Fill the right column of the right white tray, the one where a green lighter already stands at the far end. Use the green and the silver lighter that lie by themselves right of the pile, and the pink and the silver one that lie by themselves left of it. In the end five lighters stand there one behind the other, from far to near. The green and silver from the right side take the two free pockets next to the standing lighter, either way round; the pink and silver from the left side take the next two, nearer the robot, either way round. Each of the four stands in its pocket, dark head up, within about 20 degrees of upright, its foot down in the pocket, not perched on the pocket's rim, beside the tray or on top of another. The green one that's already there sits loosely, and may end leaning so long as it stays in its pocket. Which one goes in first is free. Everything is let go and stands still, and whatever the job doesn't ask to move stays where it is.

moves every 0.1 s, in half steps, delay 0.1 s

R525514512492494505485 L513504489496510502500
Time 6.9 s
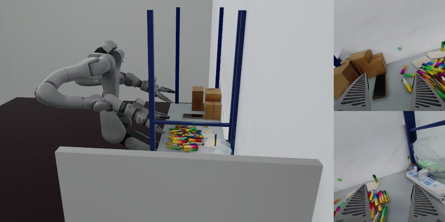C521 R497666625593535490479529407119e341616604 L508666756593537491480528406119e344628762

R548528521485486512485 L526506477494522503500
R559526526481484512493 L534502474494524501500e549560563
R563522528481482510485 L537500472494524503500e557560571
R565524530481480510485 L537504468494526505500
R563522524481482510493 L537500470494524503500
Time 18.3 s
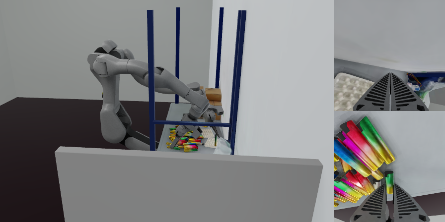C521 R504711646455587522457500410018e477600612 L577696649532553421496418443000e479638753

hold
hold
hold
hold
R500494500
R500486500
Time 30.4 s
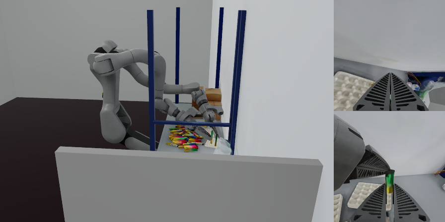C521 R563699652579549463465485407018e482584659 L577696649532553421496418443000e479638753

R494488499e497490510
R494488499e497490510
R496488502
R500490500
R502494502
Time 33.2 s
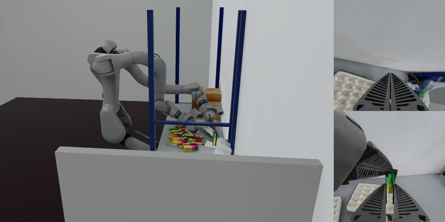C521 R567702653579548463465486407018e483587659 L577696649532553421496418443000e479638753

R498508504
R498508504
R496510502
R496512502
R496512500
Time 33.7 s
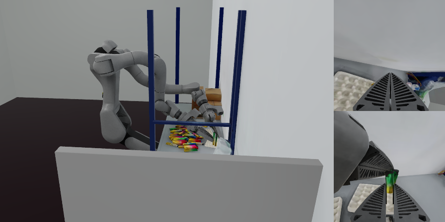C521 R567702654579548462464486408018e483588659 L577696649532553421496418443000e479638753

R496510500
R496510500
R496510500
R494510499
R494508499
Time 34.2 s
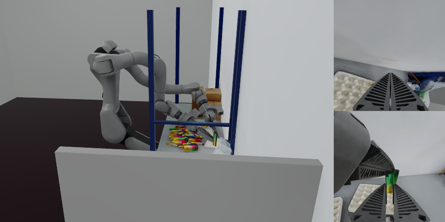C521 R567702654579548462464486408018e483588659 L577696649532553421496418443000e479638753

R496506498
R496506498
R494508499
R494508499
R496506498
R496506498
R494506499
R496504498
R498500498
R500496498
R500494500
R500492500
R500488498
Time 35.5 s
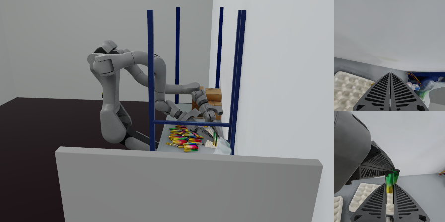C521 R567702654579549463465485407018e482587659 L577696649532553421496418443000e479638753

R497488494496502502490
R495490490494502503490
R495492494494500503490
R500500498
R504504502
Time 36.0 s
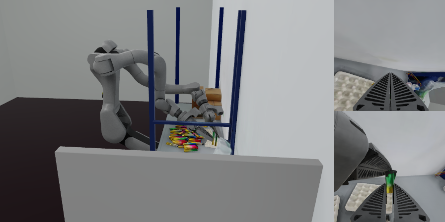C521 R566701652578549461465482408018e482585659 L577696649532553421496418443000e479638753

R504502502
hold
hold
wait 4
R500504500
R500506500
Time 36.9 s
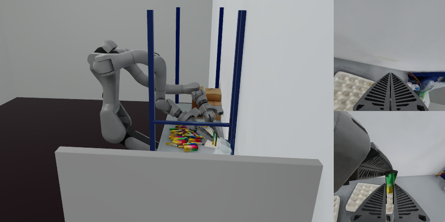C521 R567701653578549460465482408018e482586659 L577696649532553421496418443000e479638753

R500508498
R500508498
R500504500
hold
hold
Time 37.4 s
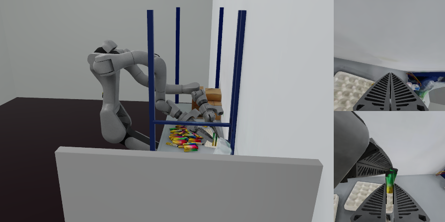C521 R567703652578549460465481408018e483587659 L577696649532553421496418443000e479638753

hold
R500500502
R500500504
R500500504
R501502506
R501502508
R499504508
R499504508
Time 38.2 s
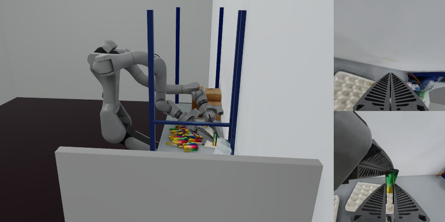C521 R567702653578548460465481408018e482588659 L577696649532553421496418443000e479638753

R499504508
R499504506
R498506504
R498506504
R498504502
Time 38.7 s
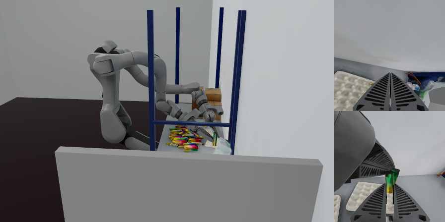C521 R567703654578549460465482408018e483588659 L577696649532553421496418443000e479638753

hold
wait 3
R498502500504500498490
R498502498508500497490
R498502498512500495490
R500500496512500495490e502498496
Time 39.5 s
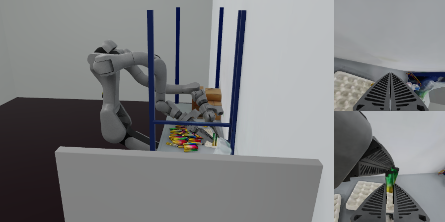C521 R567704654578549462465485408018e483589658 L577696649532553421496418443000e479638753

R500500498508500497490e498496504
hold
R502496498
R502496498
R502496498
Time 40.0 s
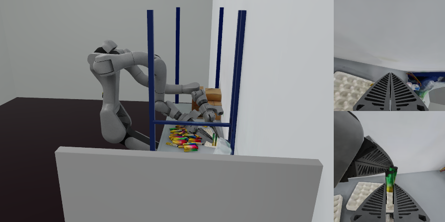C521 R566704654579550464465489407018e483589657 L577696649532553421496418443000e479638753

R502496498
R502498498
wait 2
R502498496502500498490
R500498496506500497490
R497502494506502497490
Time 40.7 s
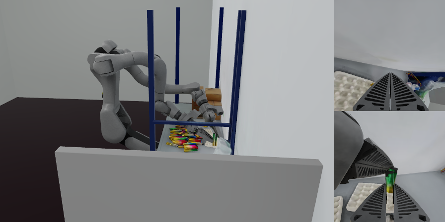C521 R567703653580549465465491407018e483589657 L577696649532553421496418443000e479638753

R498502496508502497490
R496504500508500497490
R496504498508500497490e502500496
R496504500508500499490e500498496
R496502502508498499490
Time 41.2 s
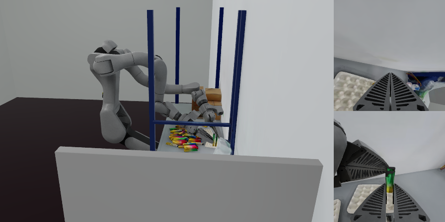C521 R566704652581549467464497407018e484589654 L577696649532553421496418443000e479638753

R498498500506500497520
R500498500502500498520
R499502506502500500515
R499504506
R499504506
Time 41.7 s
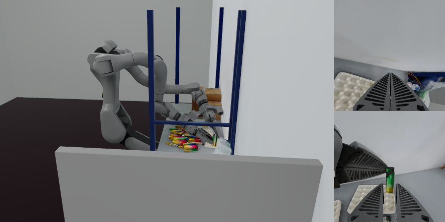C521 R566703651581549468464500407034e484589652 L577696649532553421496418443000e479638753

R499504506
R500502504
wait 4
R481488508500500504500
R461476516503500508500
R454468507506502516500
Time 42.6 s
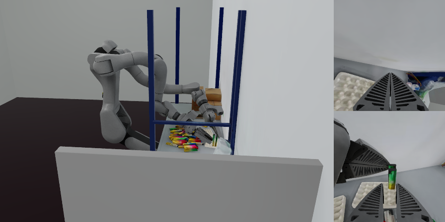C521 R563703654580552470465500406034e484586652 L577696649532553421496418443000e479638753

R453466497509504525500
R457470492511506531500
R461470490513506531500
R461472492515506533496e469394457
R459474492513506533500e466404459
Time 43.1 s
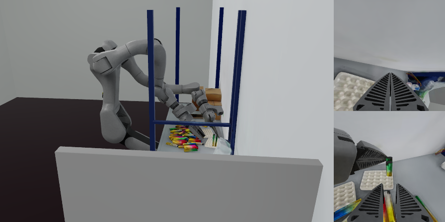C521 R550699655563573475462501408034e481565643 L577696649532553421496418443000e479638753

R460474502513504531495
R454480499513506533500
R450484501515506533500
R446486501515506533500
R439492498513506533500e478476460
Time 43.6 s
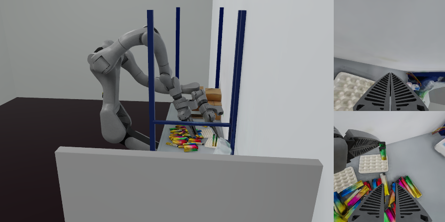C521 R537696657537591484458501409029e474549631 L577696649532553421496418443000e479638753

R435496497513506533500e484488461
R434500499515506533500
R436502499516506535500
R436504499516506535500
R436508499518506534500
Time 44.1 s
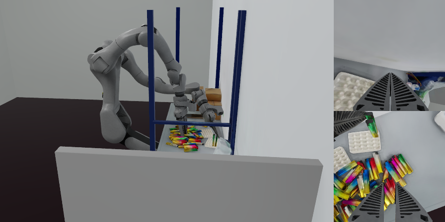C521 R521696658508600496454500411029e471549620 L577696649532553421496418443000e479638753

R438510498518506534500
R439512498518506534500
R462510498510504521500e502548460
R467508495508502517500e500546464
R464506500512504521500
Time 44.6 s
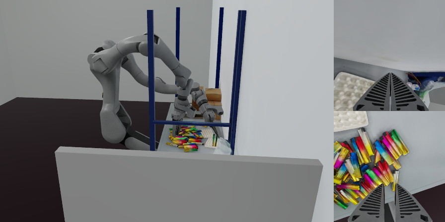C521 R508698659483598510451500413029e471561610 L577696649532553421496418443000e479638753

R462508500512504521500
R476506500507500511500
R480504500505500510500
R480502500505500512500
R480502500505502512500
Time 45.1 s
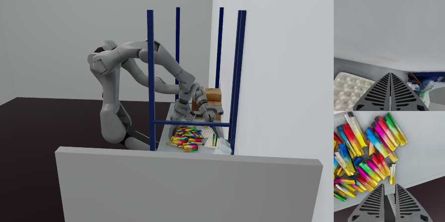C521 R502699659471594517449500414029e472568606 L577696649532553421496418443000e479638753

R482502502505502510500
R484502500505500508500
R484502500503500508500e505506508
R484500502503500508500e507504509
R486502499503500508500
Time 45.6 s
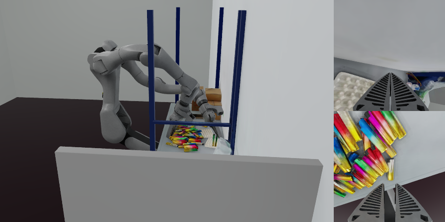C521 R499699660466592521448500415029e472571606 L577696649532553421496418443000e479638753

R488502497503500506500
R489502493
R493500495
R495502494
R495502494
R493500495
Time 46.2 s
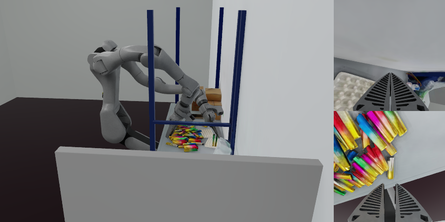C521 R498699660464590523448500415029e473573606 L577696649532553421496418443000e479638753

R496500496
hold
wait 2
R496522500507498511500
R494542503512496521500
R492538503510496515500
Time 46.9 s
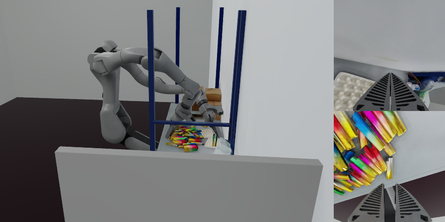C521 R498701659459588525449500414029e474578607 L577696649532553421496418443000e479638753

R492536503503498506500
R499532506e512518523
R501528506e512510523
R503518506
R500510500
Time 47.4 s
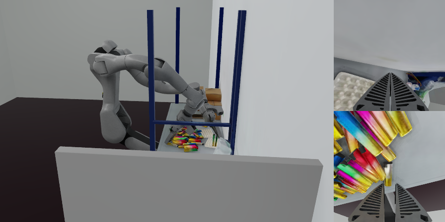C521 R497709659454585526450499414029e477589610 L577696649532553421496418443000e479638753

R497506490
R503504488
R509504489
R507504491
R508502495
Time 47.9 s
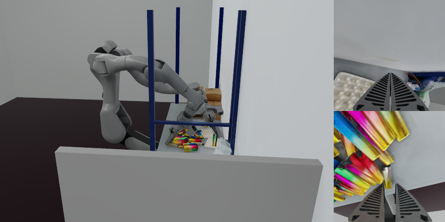C521 R497710657454585526450499413029e477591610 L577696649532553421496418443000e479638753

R510500499
R510500499
R508500499
R504502502
R502502504
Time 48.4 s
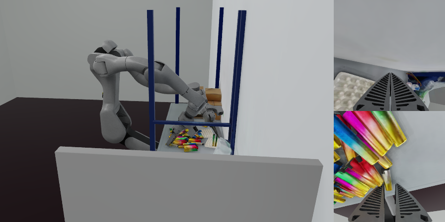C521 R499710656454585526450499414029e477593610 L577696649532553421496418443000e479638753

R503502506
R503502506
R500502504502500500494
R500502504502500500494
R503502506500500500495
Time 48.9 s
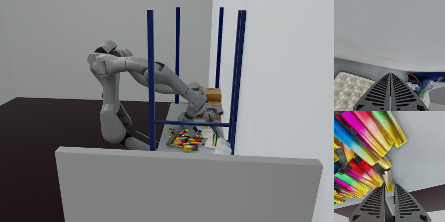C521 R499711656454585526450499414023e477594610 L577696649532553421496418443000e479638753

R503500506
R502500504500500500491
R504500504500500500486
R502502502500500500487
R500502502500500500488
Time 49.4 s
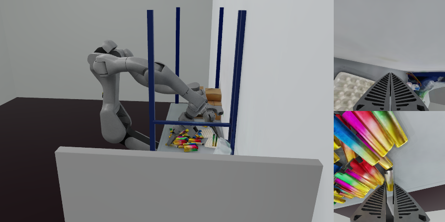C521 R499711656454585526450499413018e477594611 L577696649532553421496418443000e479638753

R500500502500500500492
R500500502500500500492
R500500502500500500492
hold
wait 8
R498494496
